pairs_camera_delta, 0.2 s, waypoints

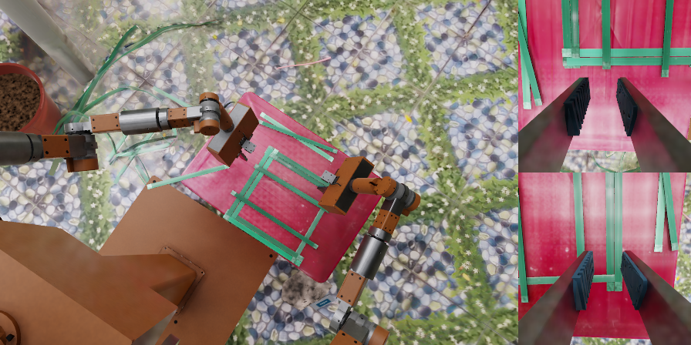R 199 36 1101, -30 1 95, 54 -82 18, 28. L -38 -61 1117, 27 37 89, -54 82 -18, 27. Camera 1164, 2 -21 -98

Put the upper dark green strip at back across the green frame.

R: rotation rx=+0.1 ry=+0.1 rz=+0.0 | L: position x=-30 y=-20 z=+8 rotation rx=-0.6 ry=-0.2 rz=-0.5 grip=+1
